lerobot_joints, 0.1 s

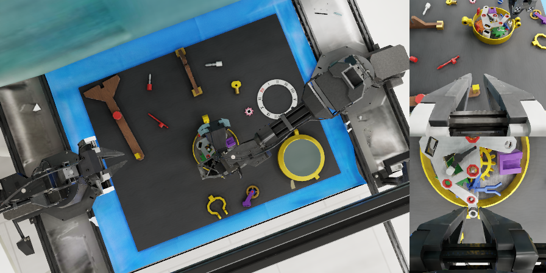R joints 14 26 -3 -1 64 105, -110 -9 81, 1 5 -100, -1 -100 -5, 12. L joints 1 -66 69 -3 32 3, 2 248 202, 0 -82 -58, -100 -1 1, 15. Camera -108 43 1361, 7 -2 -100, -35 -94 0
{"right_j1.pos": 13.8, "right_j2.pos": 26.2, "right_j3.pos": -3.2, "right_j4.pos": -1.0, "right_j5.pos": 64.2, "right_j6.pos": 105.2, "right_grip.pos": 22, "left_j1.pos": 1.5, "left_j2.pos": -66.0, "left_j3.pos": 69.0, "left_j4.pos": -2.6, "left_j5.pos": 32.0, "left_j6.pos": 2.5, "left_grip.pos": 27}

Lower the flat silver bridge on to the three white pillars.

{"right_j1.pos": 13.8, "right_j2.pos": 27.8, "right_j3.pos": -3.4, "right_j4.pos": -1.0, "right_j5.pos": 64.1, "right_j6.pos": 105.1, "right_grip.pos": 0, "left_j1.pos": 1.5, "left_j2.pos": -66.0, "left_j3.pos": 69.0, "left_j4.pos": -2.6, "left_j5.pos": 32.0, "left_j6.pos": 2.5, "left_grip.pos": 29}
